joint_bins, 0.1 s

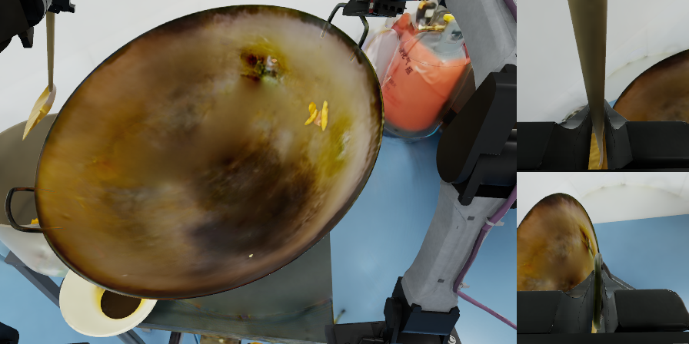R joints -8 108 117 -40 -37 2, 504 -275 1100, 77 50 -40, 39 -86 -33, 8. L joints -24 86 92 -12 -29 17, 450 212 1173, 99 10 -10, 6 -94 -35, 12. Camera -142 -40 1418, 63 -8 -77, -8 -100 4

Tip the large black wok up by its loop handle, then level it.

128 128 129 127 127 129 0 130 132 137 124 128 126 0
